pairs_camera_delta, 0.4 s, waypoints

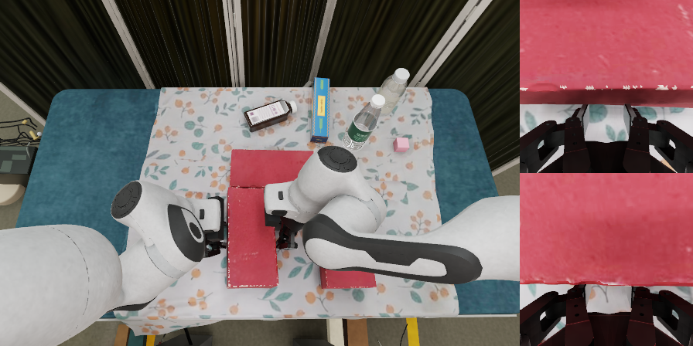R 49 160 804, -27 57 78, -3 -81 58, 40. L -97 159 799, 38 35 85, 4 92 -40, 41. Camera 852, 1 -38 -93

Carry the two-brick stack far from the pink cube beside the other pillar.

R: position x=-18 y=+0 z=+9 rotation rx=+0.8 ry=-4.9 rz=+2.3 grip=+1 | L: position x=-3 y=+12 z=+21 rotation rx=-1.2 ry=+0.5 rz=-0.9 grip=+1
